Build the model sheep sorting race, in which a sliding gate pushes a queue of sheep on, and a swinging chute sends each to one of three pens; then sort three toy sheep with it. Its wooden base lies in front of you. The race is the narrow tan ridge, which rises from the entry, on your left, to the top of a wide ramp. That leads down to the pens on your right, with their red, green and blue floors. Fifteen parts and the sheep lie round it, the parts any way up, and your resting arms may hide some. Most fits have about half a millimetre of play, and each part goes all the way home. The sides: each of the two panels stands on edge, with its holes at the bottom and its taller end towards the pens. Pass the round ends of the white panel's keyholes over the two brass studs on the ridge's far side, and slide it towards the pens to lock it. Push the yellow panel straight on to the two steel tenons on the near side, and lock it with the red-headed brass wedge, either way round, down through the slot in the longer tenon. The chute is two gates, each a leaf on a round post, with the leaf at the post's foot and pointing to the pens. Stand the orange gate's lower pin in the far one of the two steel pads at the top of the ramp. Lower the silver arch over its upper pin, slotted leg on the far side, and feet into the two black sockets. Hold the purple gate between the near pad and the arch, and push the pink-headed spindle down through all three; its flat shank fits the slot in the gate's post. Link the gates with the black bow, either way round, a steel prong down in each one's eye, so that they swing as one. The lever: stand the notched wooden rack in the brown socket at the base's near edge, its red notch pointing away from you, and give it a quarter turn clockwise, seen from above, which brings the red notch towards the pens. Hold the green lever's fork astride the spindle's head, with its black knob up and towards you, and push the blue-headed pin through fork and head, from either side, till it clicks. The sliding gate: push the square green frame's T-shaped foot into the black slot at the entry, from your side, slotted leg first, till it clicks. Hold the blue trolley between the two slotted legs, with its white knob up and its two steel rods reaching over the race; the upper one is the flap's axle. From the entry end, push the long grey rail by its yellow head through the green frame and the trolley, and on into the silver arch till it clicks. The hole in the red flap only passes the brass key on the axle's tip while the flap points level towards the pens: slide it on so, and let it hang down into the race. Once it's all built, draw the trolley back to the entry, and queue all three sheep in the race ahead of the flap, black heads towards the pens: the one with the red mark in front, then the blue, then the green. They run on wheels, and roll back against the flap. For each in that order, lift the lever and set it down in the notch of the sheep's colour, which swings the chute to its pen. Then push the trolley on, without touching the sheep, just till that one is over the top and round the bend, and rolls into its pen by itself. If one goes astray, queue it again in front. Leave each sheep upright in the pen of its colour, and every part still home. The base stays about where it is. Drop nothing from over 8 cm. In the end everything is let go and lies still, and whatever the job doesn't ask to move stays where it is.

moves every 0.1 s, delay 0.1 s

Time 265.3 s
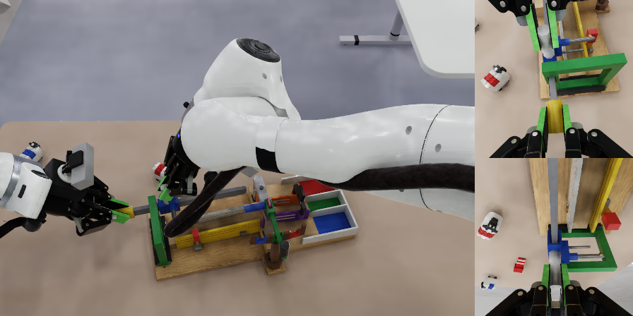C551 R463681367453587488523500403017e578597293 L445691362569571515522499403022e353599254

L510501502
L505500501
L503500500
L503500500
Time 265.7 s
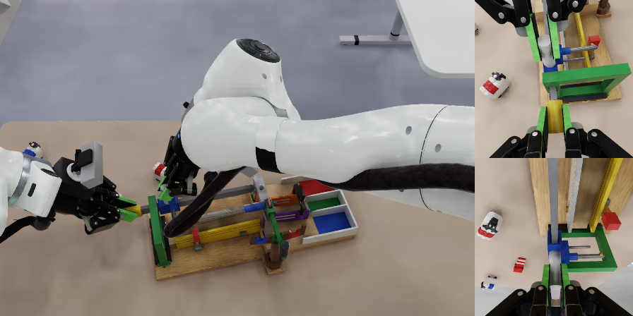C551 R463681367453587489523500403017e578597293 L448691363569571515522499403022e354598256

L505500501
L506500501
L505500501
L504500500
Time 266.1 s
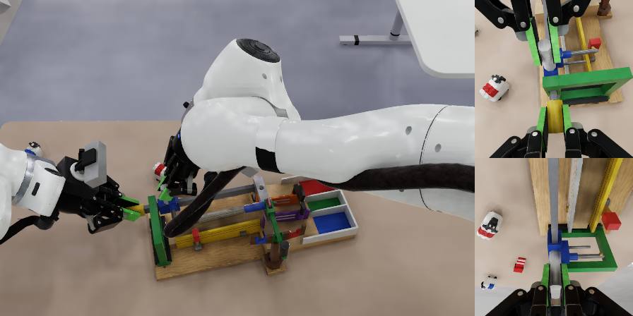C551 R463681367453587488523500403017e578597293 L449691363569571515522499402022e354598257

L503500500
L503500500
L503500500
L502500500
L502500500
L502500500
hold
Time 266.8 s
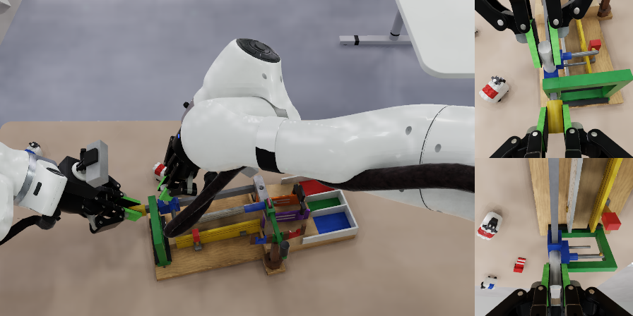C551 R463681367453587488523500403017e578597293 L450691363569571515522499402022e355598258

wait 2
L502500500
L503500500
L504500501
L504500501
L503500501
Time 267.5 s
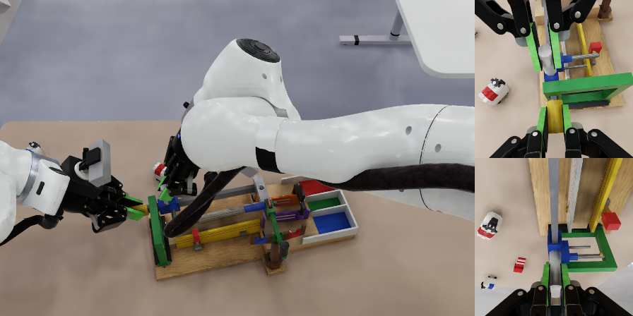C551 R463681367453587488523500403017e578597293 L451691364569571515522499402022e355598259

L503501500
L503501500
L505501501
L503501500
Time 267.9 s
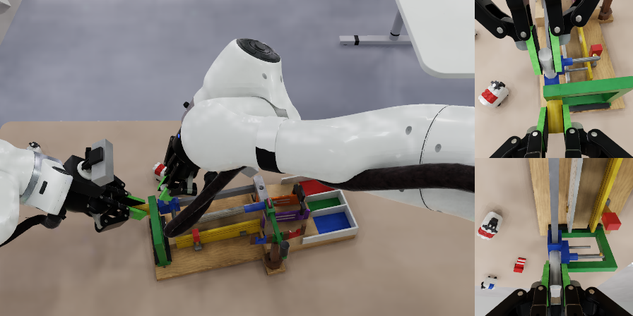C551 R463681367452587489523500403017e578597293 L452691364569571515522499403022e355598260

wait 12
L502501500
L503501500
L503501500
L503501500
L503501500
L503501500
L503501500
L503501500
L503501500
L503501500
L503501500
L503501500
L503501500
L503501500
L503501500
R500500500499500500514 L502501500500500500514
R501499500499500500513 L500500500500500500514
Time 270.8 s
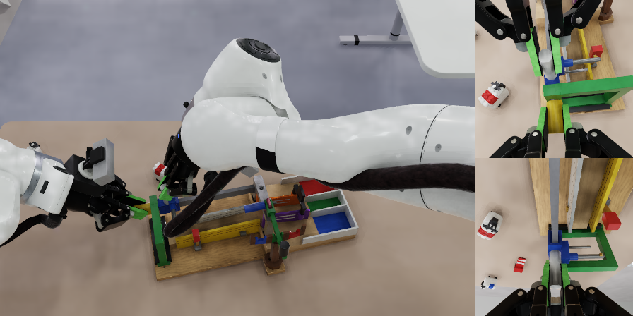C551 R463681367452587488523500403017e578597294 L452691364569571515522499403022e355598260

R501498500499500500513 L500500500500500500514
R501497501500501501506 L498499501501500500506
R504491501 L492494500
R507486501 L488490498
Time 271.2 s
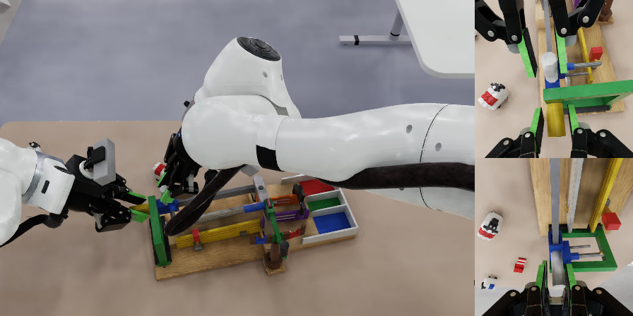C551 R464681367452587488523499403030e579597293 L453691364569571515522499403036e355597259

R512478501504493500500 L479483496497496503500
R514476500508487499500 L473479496494492506500
R513480498515476499500 L465489507486482516509
R510485494522467499500 L461502517479474522509
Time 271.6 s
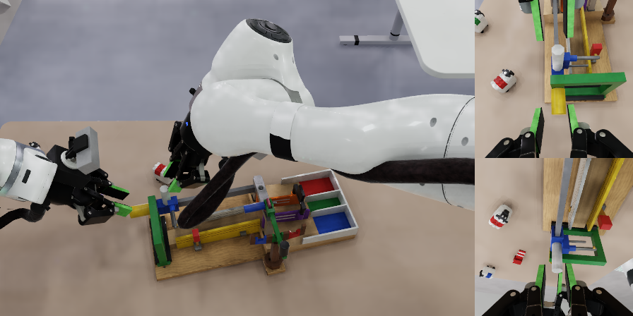C551 R468672368454588490538509408030e582594291 L444684364563576517533493406037e361593252

R508490491523464498500 L464512526477472525522
R509490489523464497500 L465512528477471523516
R509489489521463497500 L461514528478471523527
R510490489521463497500 L464514528477471523518
